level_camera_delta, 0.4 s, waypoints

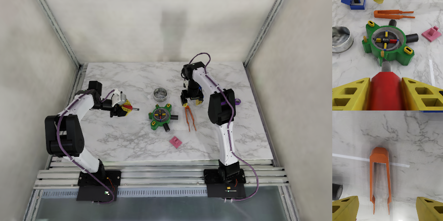R 151 870 555, 2 98 -19, 98 2 19, 60. L -179 794 481, 87 48 13, 16 -1 -99, 30. Camera 943, 1 86 51, 100 -1 0

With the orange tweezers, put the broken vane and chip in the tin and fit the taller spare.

R494502470491503499501 L500499500500500500470
